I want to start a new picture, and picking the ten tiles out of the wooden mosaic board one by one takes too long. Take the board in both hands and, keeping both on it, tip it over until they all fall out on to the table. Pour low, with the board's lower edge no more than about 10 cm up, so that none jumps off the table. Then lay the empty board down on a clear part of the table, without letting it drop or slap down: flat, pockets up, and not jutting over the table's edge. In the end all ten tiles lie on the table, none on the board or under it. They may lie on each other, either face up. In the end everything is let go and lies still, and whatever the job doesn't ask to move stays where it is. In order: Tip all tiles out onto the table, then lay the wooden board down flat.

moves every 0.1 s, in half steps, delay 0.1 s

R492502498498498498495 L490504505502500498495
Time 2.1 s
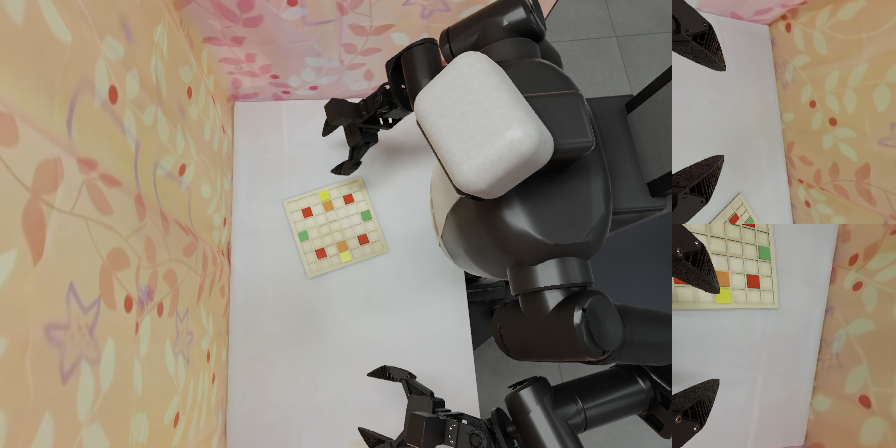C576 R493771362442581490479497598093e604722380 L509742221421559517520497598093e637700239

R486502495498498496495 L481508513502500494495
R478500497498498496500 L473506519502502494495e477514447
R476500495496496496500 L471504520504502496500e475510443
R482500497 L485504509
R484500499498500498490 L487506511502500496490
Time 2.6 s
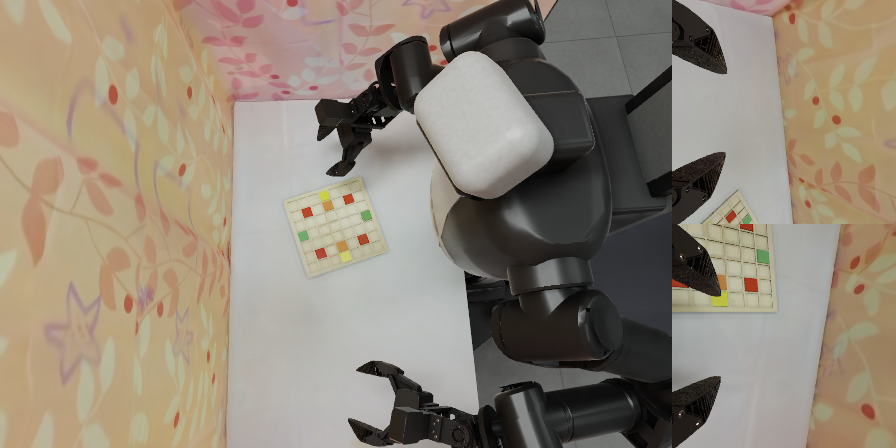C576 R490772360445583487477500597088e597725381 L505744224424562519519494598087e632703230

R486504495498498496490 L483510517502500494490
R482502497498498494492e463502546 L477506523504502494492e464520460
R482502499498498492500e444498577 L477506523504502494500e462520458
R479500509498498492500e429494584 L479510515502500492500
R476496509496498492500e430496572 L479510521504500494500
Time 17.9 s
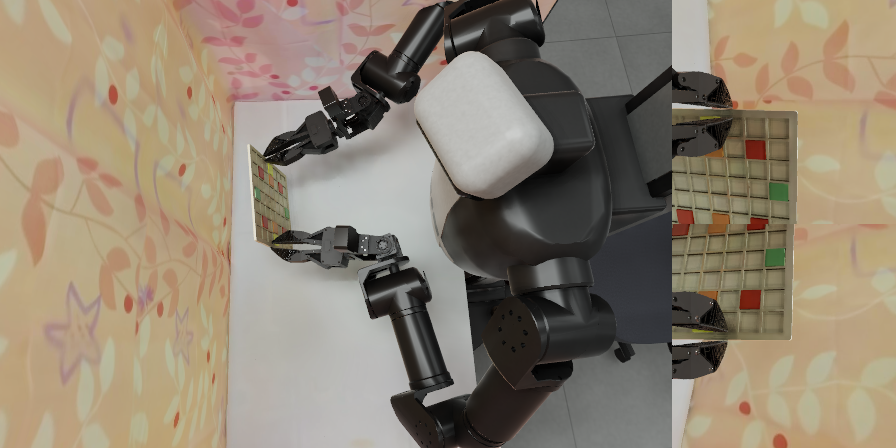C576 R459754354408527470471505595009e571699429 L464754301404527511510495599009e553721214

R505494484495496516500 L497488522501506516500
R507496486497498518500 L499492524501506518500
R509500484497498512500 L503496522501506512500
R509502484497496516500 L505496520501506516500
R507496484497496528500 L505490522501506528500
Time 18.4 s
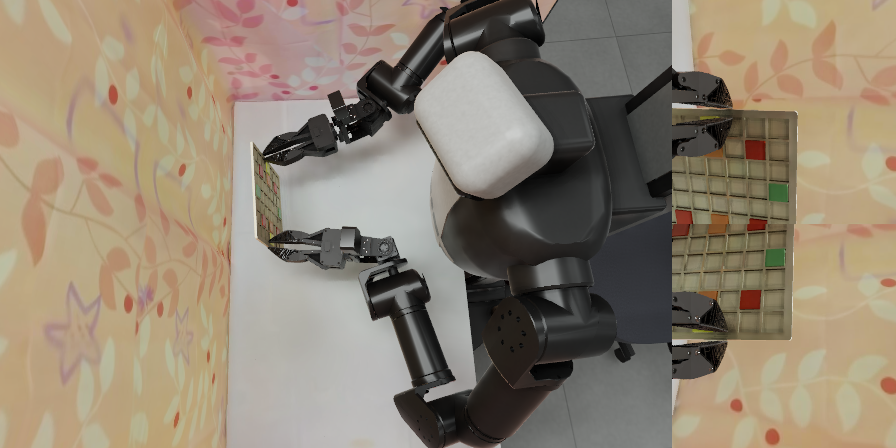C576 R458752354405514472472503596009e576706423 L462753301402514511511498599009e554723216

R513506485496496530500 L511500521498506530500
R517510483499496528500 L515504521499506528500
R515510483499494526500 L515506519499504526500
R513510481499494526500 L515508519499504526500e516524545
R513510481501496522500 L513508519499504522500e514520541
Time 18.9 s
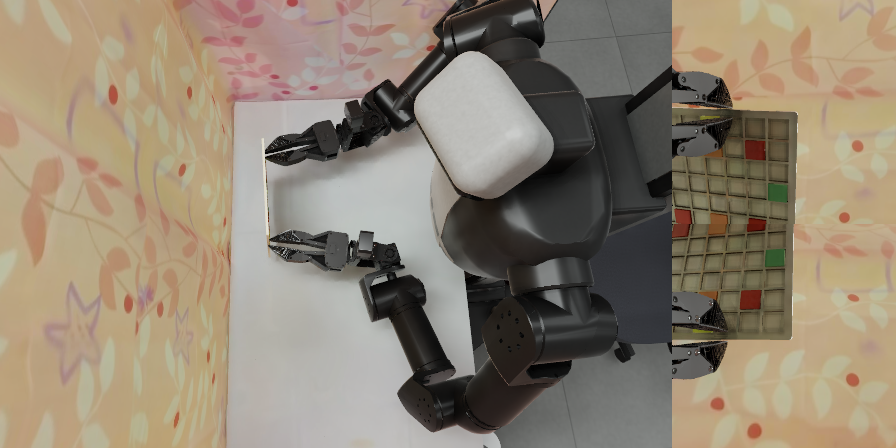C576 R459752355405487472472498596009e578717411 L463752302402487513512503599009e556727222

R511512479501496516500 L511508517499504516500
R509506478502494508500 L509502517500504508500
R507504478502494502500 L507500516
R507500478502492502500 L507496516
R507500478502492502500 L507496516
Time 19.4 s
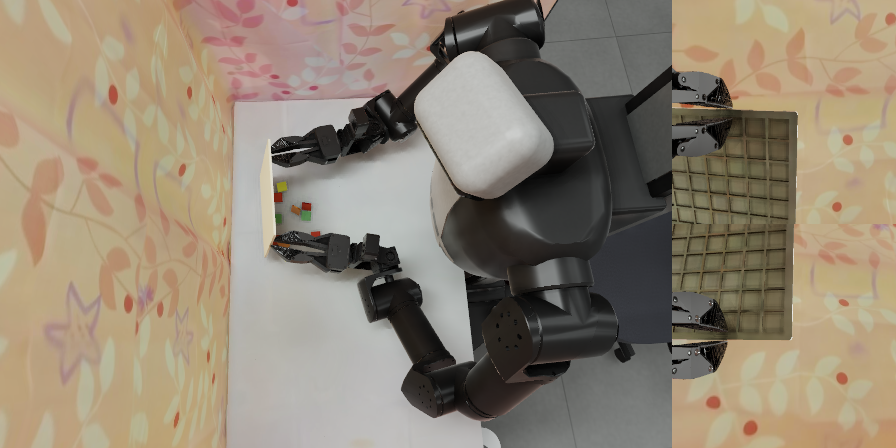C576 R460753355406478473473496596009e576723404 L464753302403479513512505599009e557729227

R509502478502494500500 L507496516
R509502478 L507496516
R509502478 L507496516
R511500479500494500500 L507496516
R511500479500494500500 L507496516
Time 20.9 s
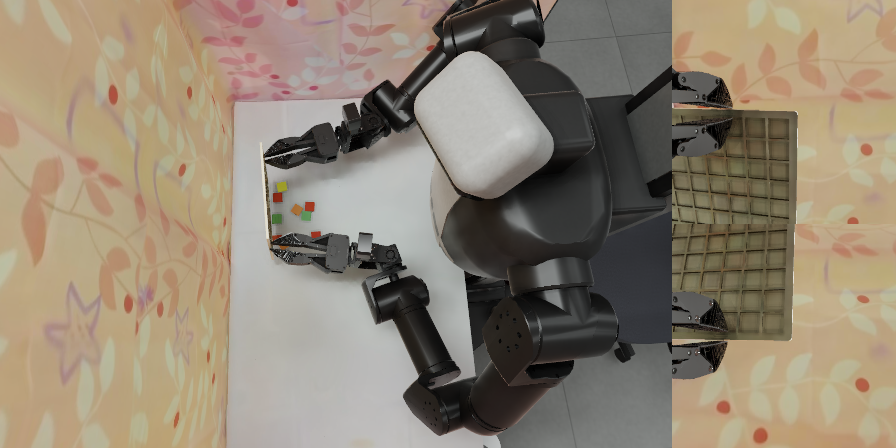C576 R459754353404497472472499596009e578716413 L464754299401497512512502599009e559726220

R514488461499492484500 L510486499505504484500
R514490461499494488500 L508486498505504488500e513490479
R516502455501494482500 L512496495503504482500e515488475
R517496451501492480500 L513492489505504480500
R517496451499492482500 L513492489505504482500
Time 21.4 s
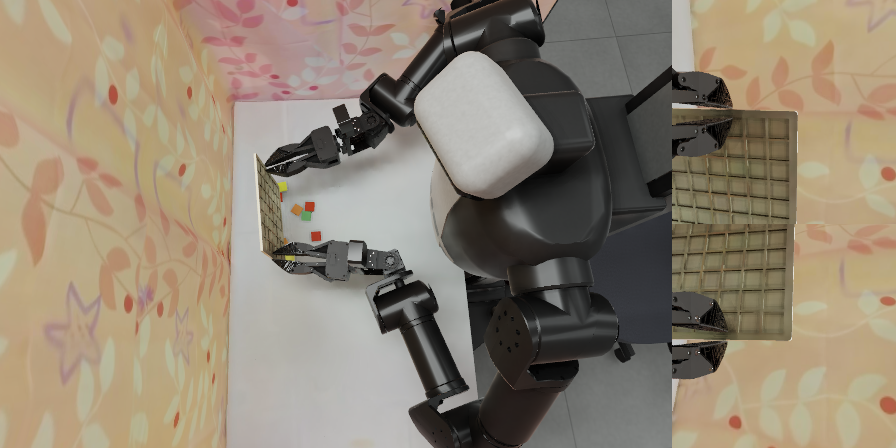C576 R460754347405515471472502596009e577710420 L465754294402516511511498599009e561722211

R517494451499492484500 L513492489505502484500
R517496451499494484500 L513494489505502484500
R514496455499494486500e498506494 L510492493505504488500
R515496453497492488500 L508492492505504488500
R515496453497494486500 L511494491505502488500
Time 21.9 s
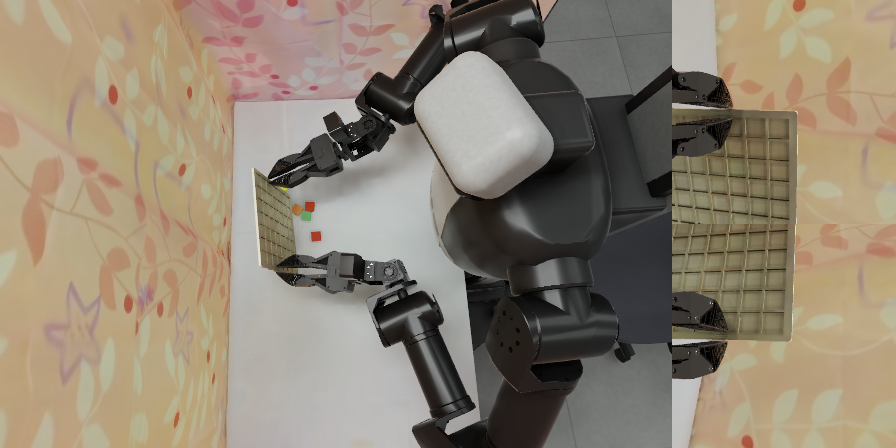C576 R462755340409530471471505595009e575709421 L467756287405530510509495599009e562716203

R513496453497494486500 L511492491505502488500
R515496451497494486500 L511494491507502486500
R512496459497494490500 L508494496505504490500
R512496459496494492500 L508494496504504492500e513488487
R516502455497494488500 L510498493505504490500e513486485
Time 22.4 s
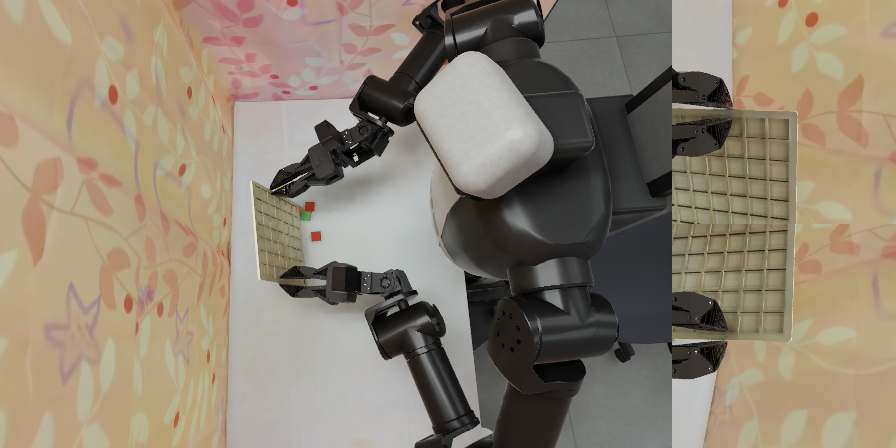C576 R463756333414541470470507595009e572711419 L469757280409541509507493599009e563711198

R517502451497494486500 L513498489507502488500
R517500451497496486500 L513498491507502488500
R514500455497496488500 L510498493505504490500
R514500455495494488500 L510498493505504490500
R517500453495494488500 L511498491505502488500
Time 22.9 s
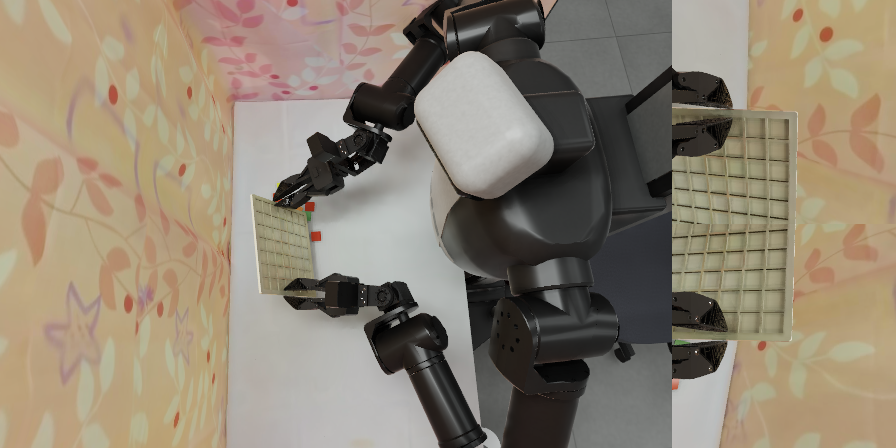C576 R465759327419551470471509595009e568716415 L472759274414551509505490599009e565706193

R517500451497494488500 L511498491505502488500
R517502451497494486500 L511498489505502490500
R517502451497494486500e488528463 L511498489505504490500
R512498461494496492500e496520472 L506494498504504494500
R512498463494496492500 L504494500504502494500
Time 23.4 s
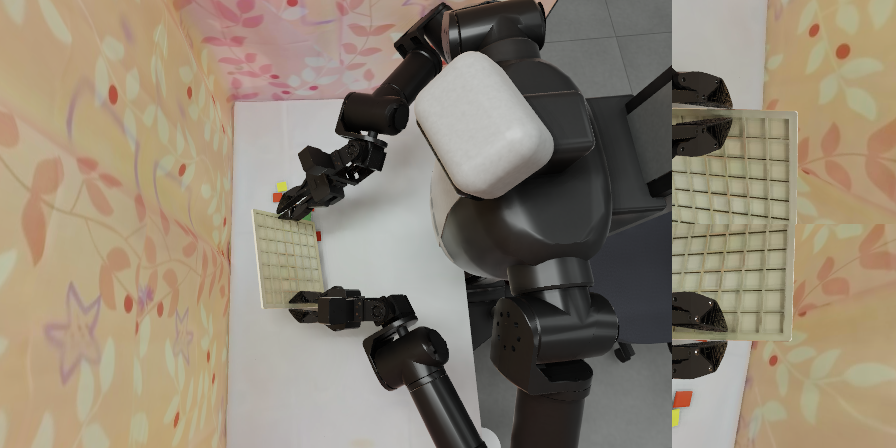C576 R467761321425559470470510595009e565721409 L474761268420559509503488599009e565700188

R516506459497496488500 L510500499507502490500
R517506453497494486500 L510500493507504490500
R517508453497494486500 L511500491507504490500
R517506453497494488500 L511498491505502490500
R516504461497496490500 L508496498504502492500
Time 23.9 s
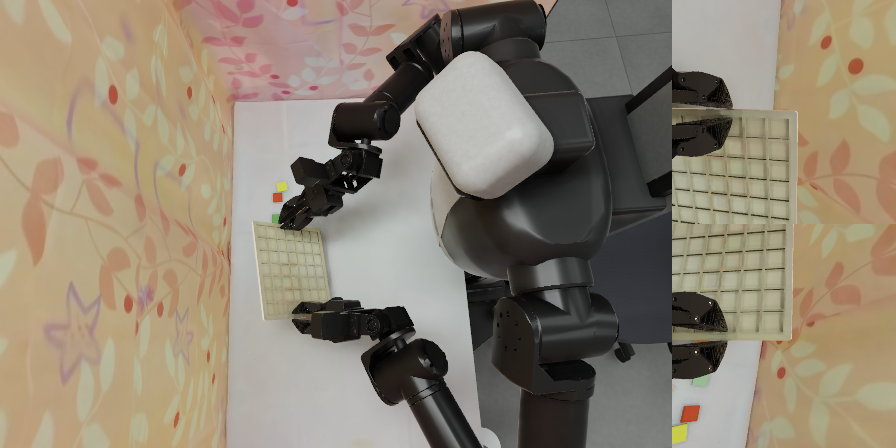C576 R468762314431566470471513595009e560725402 L476763262426567510501486599009e566694185

R516504461497496490500 L506498498504502492500
R516508457497496488500 L508502494505502490500e508486492
R517508453495494486500 L509502490505502490500
R519508453497494486500 L511504491507502490500
R519508453497494486500 L511504491507502490500
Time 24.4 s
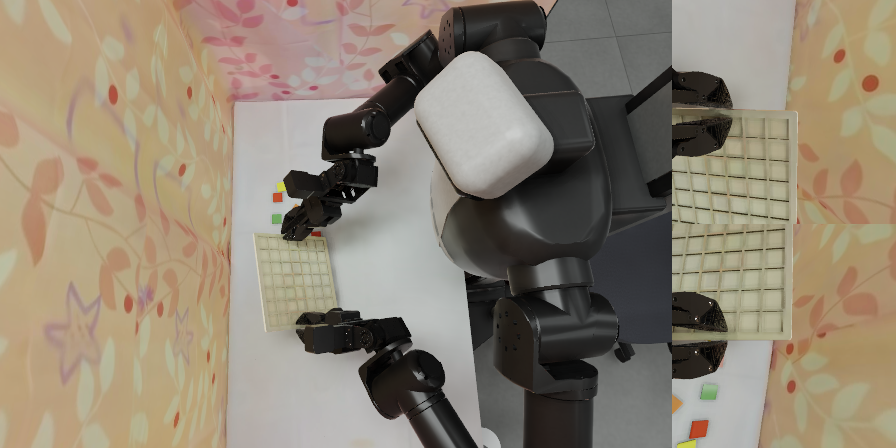C576 R470765309438573471472514595009e556728394 L478765256433573510498485599009e567689182

R516504459495494490500 L506502496504502492500
R516504459495496490500e492510466 L506502496504504492500
R520508455497496486500e488512459 L508504492507502490500
R519508453497494486500 L509504490505502490500
R517506453497494486500 L507504490505502490500
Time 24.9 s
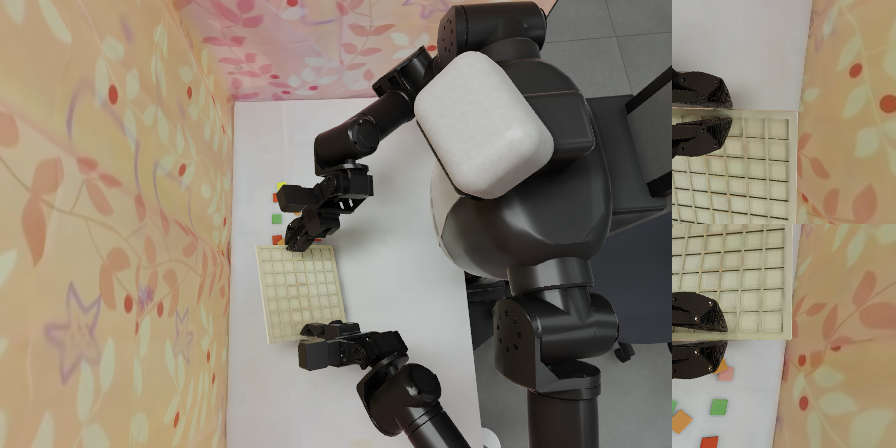C576 R471768303445579472473516595009e552730386 L481768250440579511496484599009e568684180

R519508453497494486500 L509506490507502488500
R516504461497496490500 L504502498506502494500
R516504461497496490500 L504502498504502494500
R520510457497494486500e469494488 L508506494505502490500
R518510455497494486500e462492490 L509508490507502488500
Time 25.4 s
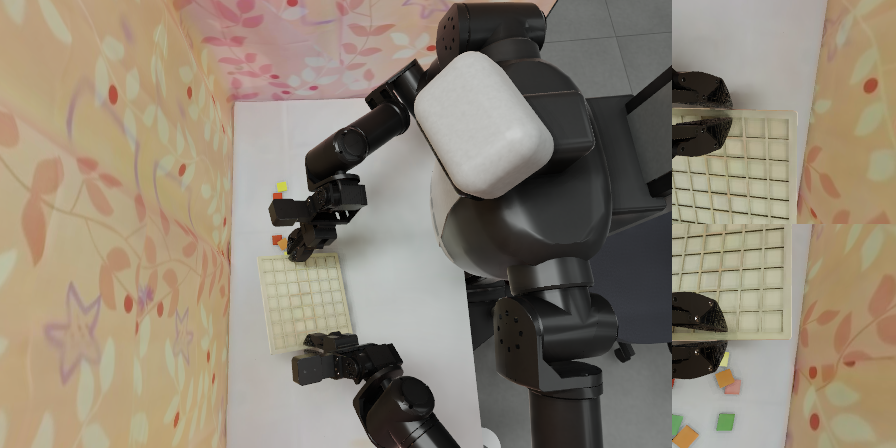C576 R473771297453584473474517595009e547731379 L483771245447584511494483598009e568680179

R518510455497494486500 L506508492507500488500
R518508455497494486500 L506508492505500488500
R518508457497494486500 L506508492507502488500
R518510455497496484500e460488490 L506508492507502488500
R520512455497496484500e454484494 L506510492507500488500
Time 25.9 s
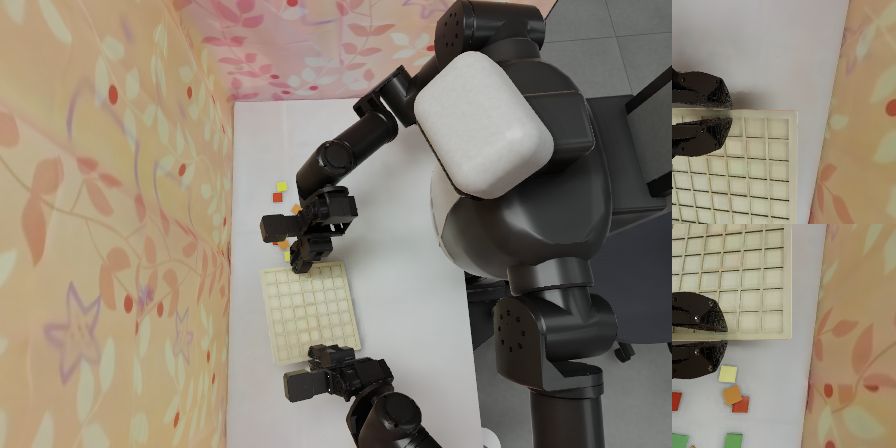C576 R475774291464589473475519595009e540730375 L485774239457590513491482598009e567678178

R518510459499494486500 L506510496507500486500
R516508465499494488500 L504506500507502490500
R514508465499496486500e462484490 L500508500507502490500
R518514463499496484500e454478492 L506512500509500486500
R514514463499494484500 L504514500509500486500
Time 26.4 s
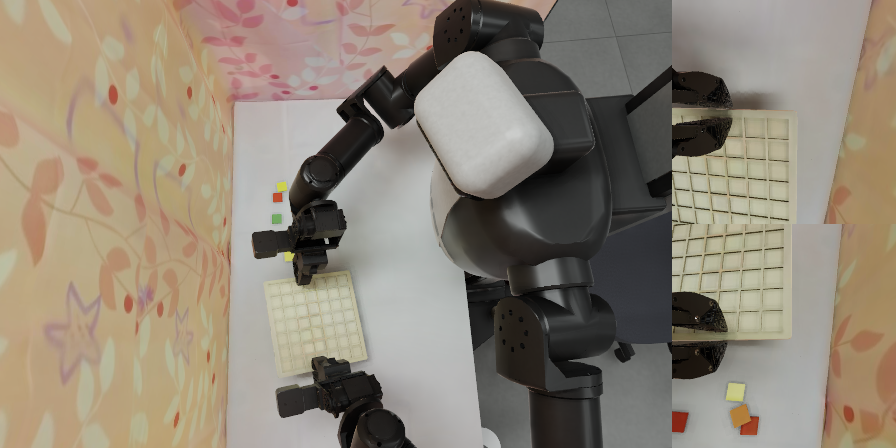C576 R477778285476594475477520595009e531726372 L487778233468594514488481597009e566678179

R516516463499496484500 L504514500509500486500
R512506471499498490500 L500506508506500492500
R511508475499498490500e464478498 L499508510507500490500
R513516473499496484500e454470498 L504516508509500486500
R511518473499494484500 L502520508511500487500
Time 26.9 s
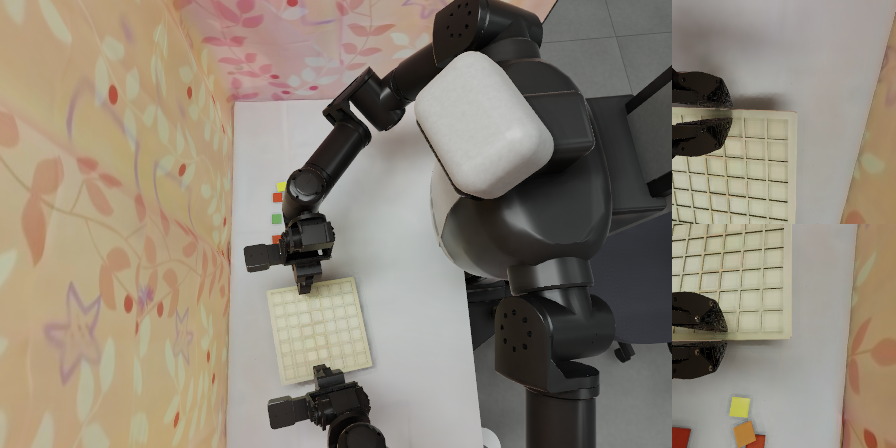C576 R478783281487596476479520596009e524722369 L489783229479597516485481597009e563681180

R512518471499496484500 L502520508509500486500
R511510475499498490500 L499510512507500490500e487528513
R509508478498498492500e468476496 L497510514506500492500e487528513
R509512478497498490500e464470498 L499514516509500490500
R507514482499498490500 L499516520509500490500
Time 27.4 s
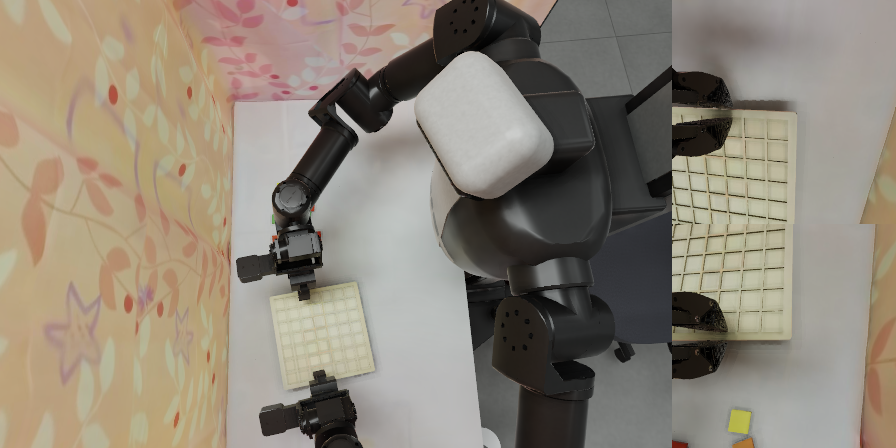C576 R479788279497598478480521596009e517717366 L490788226489598518482481596009e559687183

R507514482499498490500 L499514520508502492500
R509512480499498490500 L499514518506502492500
R509502482496498494500e480482493 L497506520506500496500
R509502482e482482501 L497504520506500498500
R507504484 L499506522506500498500
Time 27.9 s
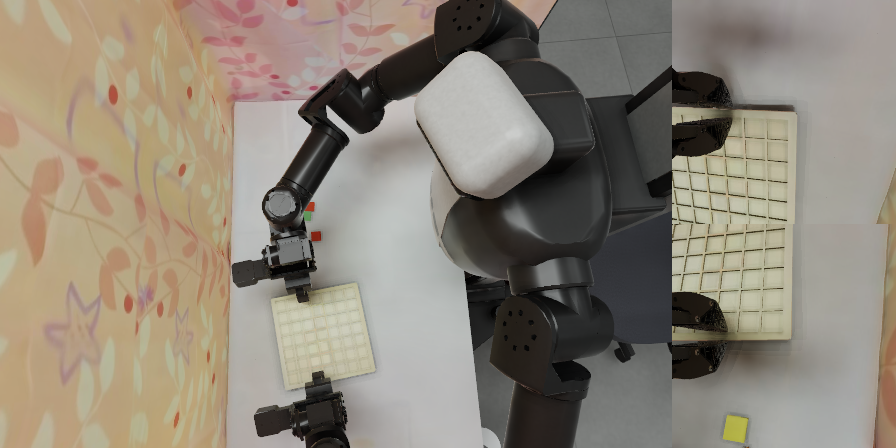C576 R480792278503598480481521596009e512713364 L490792226495598519481480596009e555691185

R509506484 L499508522506502500500
R507504484496500498500 L497506522506502500500
R509504484 L499506522
R509504484e490490495 L499508522
R509502484e488488497 L499502522
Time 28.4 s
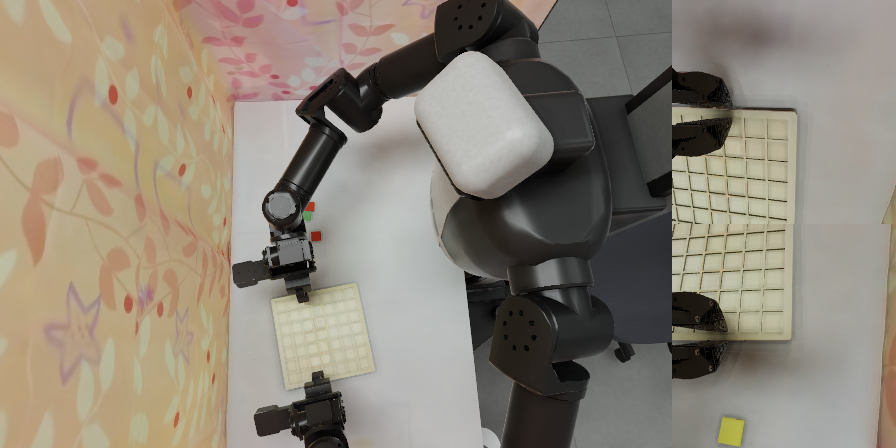C576 R479794278503598480481521596009e511712364 L490794226496598519480480596009e555692186

R507500486 L499500524506500500500
R507500486 L499502522506500500500
R507498488 L501502520506502500500
R506498492 L501500514506502500500
R506500494 L503500514
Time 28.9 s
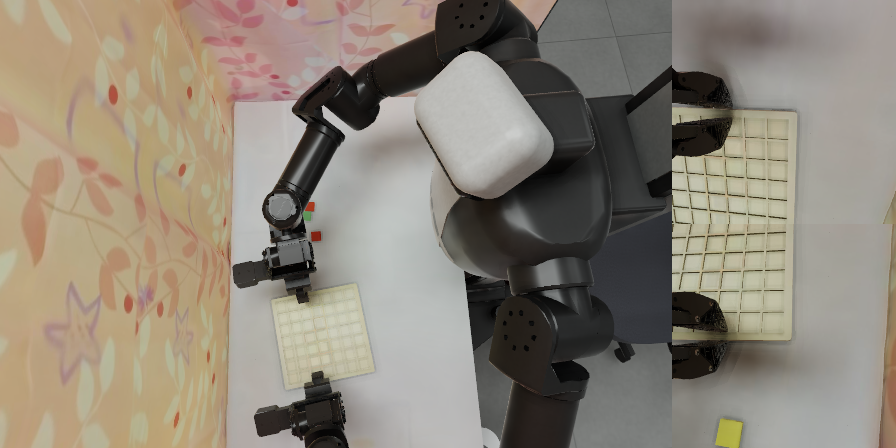C576 R479795278503598479481521596009e509710364 L490795226495598520480480596009e555693186

R506500498 L503500510
R506500500e490490507 L504498506
R506500500e490488507 L504498502
R504498500500498500515 L502498502502500500514
R502496500500498500515 L500496500502500500514
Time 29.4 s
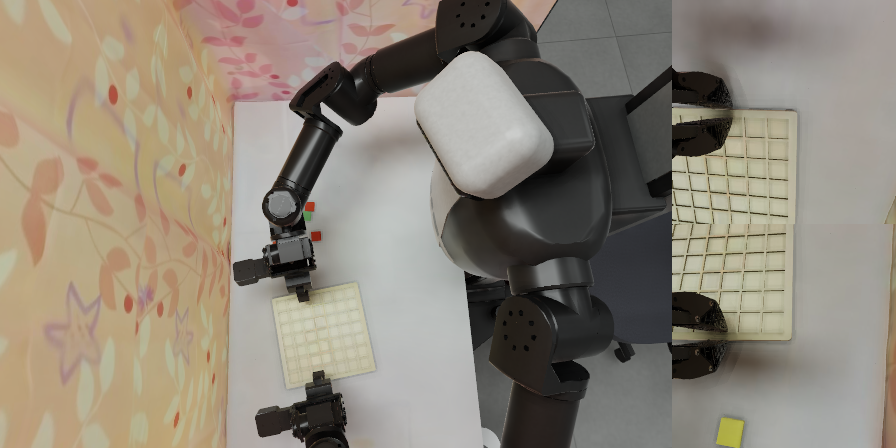C576 R480795279504597478481522596010e508709366 L490795226495598522481478596010e555692186

R500496500500500500511 L502496498500500500511
R498496502 L502496498
hold
hold
hold
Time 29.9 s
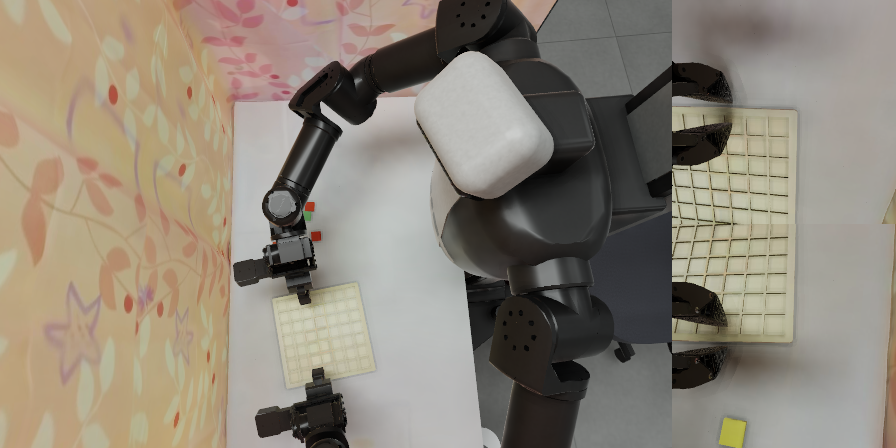C576 R480794278504597478481522595022e508709366 L490794226495597522481478596022e555692186

hold
R498486502 L502488498
R500476502 L500476498
R500470500 L498472498
R500472506498500502505 L500472496502500502505
R499474512496500502505 L502472492502502504505
R503476516496500502500 L505474488502502504500
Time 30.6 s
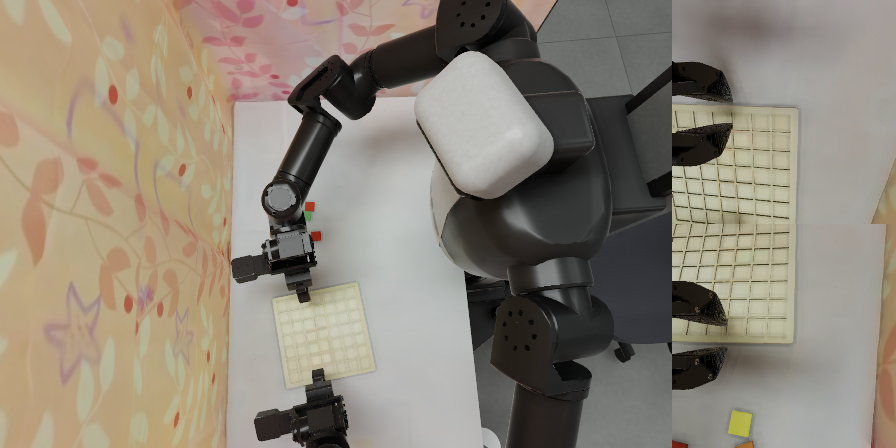C576 R480788280503597477481523595025e508708370 L491789226495597523481477595024e557689184

R505478514498500502500 L505476490504500504500
R507478512498498504500 L507476490502500504500
R505484510e497490526 L504482492
R505486514496500502508e498490530 L504482492502500504507
R503484520496500504508 L507482490504500506507
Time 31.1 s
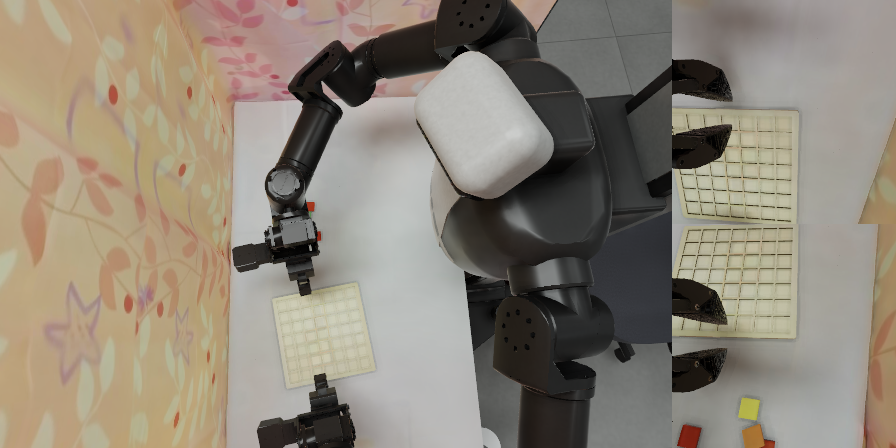C576 R481783283501597475480525595028e508708377 L491783224491597524482474595027e560683181

R505482522496500504505 L509482484504500506506
R507482520496498504500 L509482484504502504500
R507484522496498504500 L507482482502502506500
R507484522496500504500 L507480484502500506500
R507486518496500504500 L509484486502500504500
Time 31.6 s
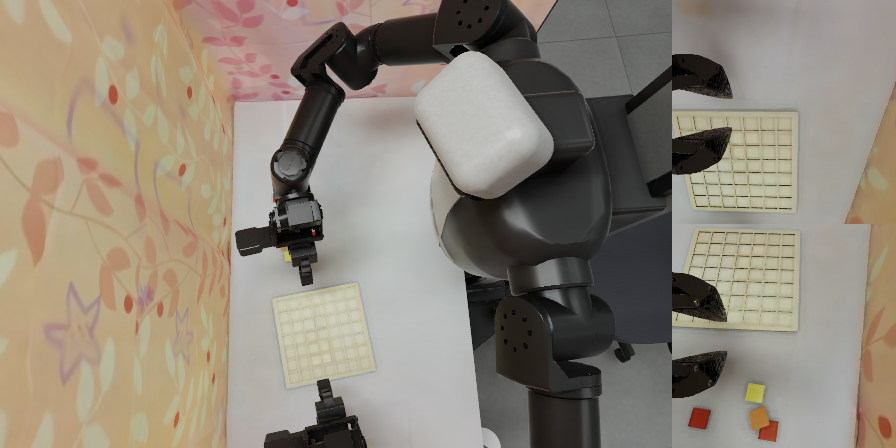C576 R481778289498596471478528594034e510706386 L493778220486595528484470594033e565676178

R507486518496500504508 L509486486502500504507
R507486520496500504508 L509484486502502506507
R505484522496500504506 L509484484502502506506
R505484522496500504500 L509484482504500506500
R505486522494500504500 L511484483504500506500
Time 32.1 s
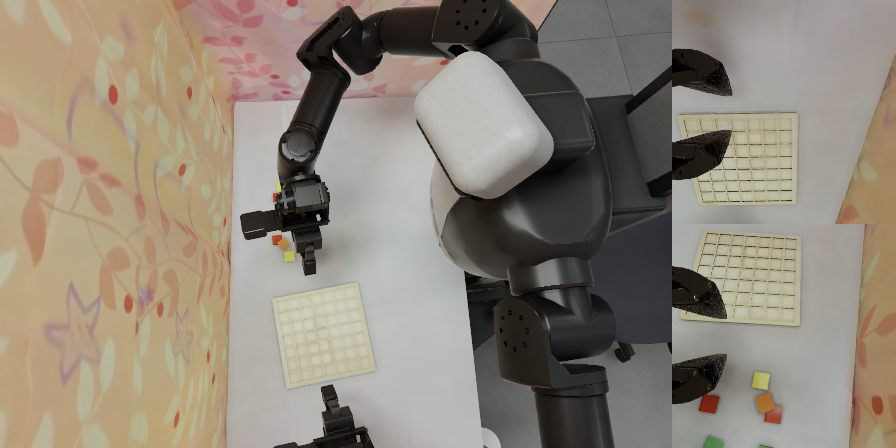C576 R482773294494595468477530593041e512705394 L494773217481593531486467593040e569668177

R507486522494498504500 L513486483502500504500
R505492516 L511492491
R505490514498500504500 L509492488502502504500
R509488519496500504500 L509488488504502506500
R509486524496500504500 L511488483502500504500
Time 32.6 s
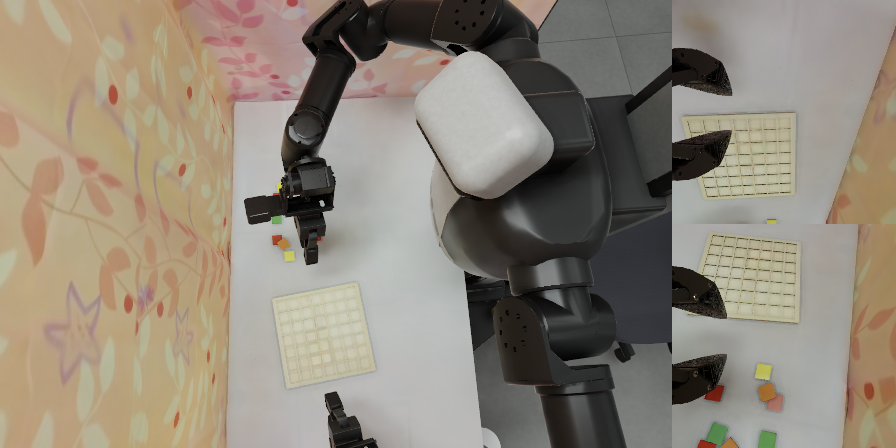C576 R483770299491593464475532591041e515704401 L496770214476591534488463592040e572661176

R505488522496500504500 L511490487502500504500
R503494510 L509494490
R504500502 L506500496
R504502498
hold
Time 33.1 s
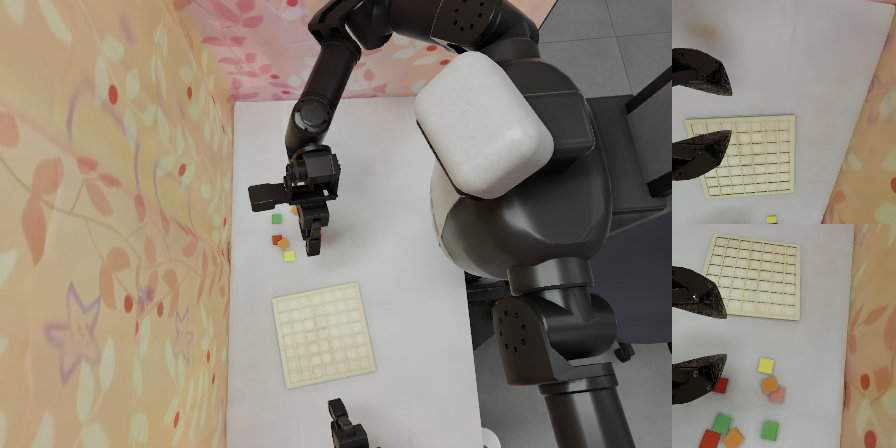C576 R484768302489592462475534591041e518702406 L497768212474590534489462592040e574656176

hold
hold
hold
hold
hold
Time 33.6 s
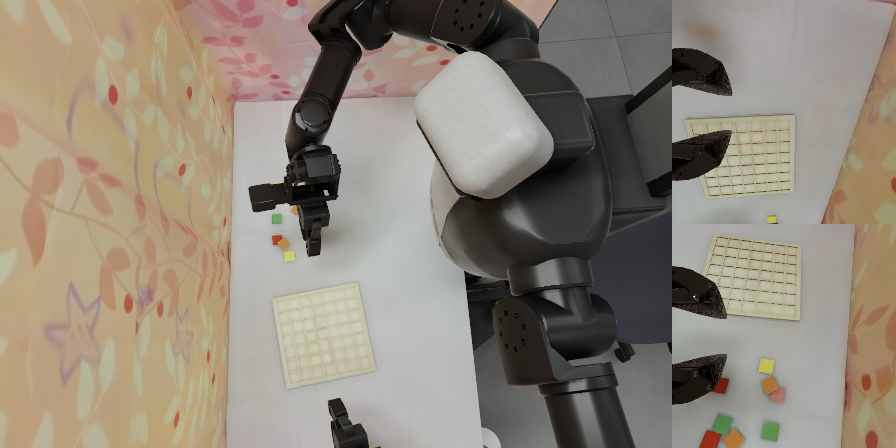C576 R484768302489592462475534591041e518703406 L497768212474590534489462592040e574656176

hold
hold
hold
hold
hold
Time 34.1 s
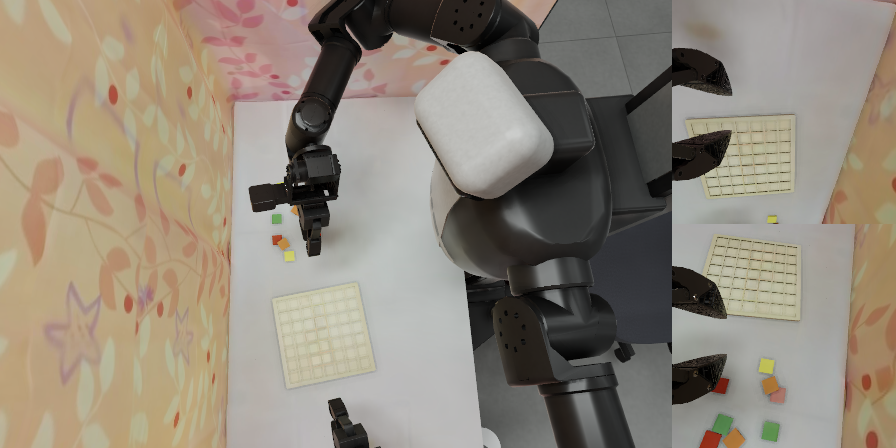C576 R484768302489592462475534591041e518703406 L497768212474590534489462592040e574656176

done
